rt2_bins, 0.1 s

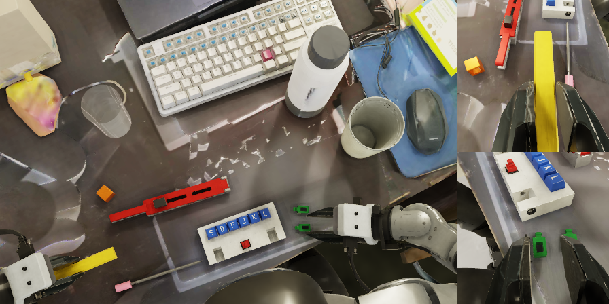R 134 -131 32, 30 81 -50, 94 -34 0, 24. L 180 246 104, 6 -80 -60, -100 -9 2, 18. Camera 108 26 984, 19 -6 -98, -30 -95 0

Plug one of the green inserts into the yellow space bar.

0 128 129 126 129 128 128 177 128 130 129 129 126 130 245
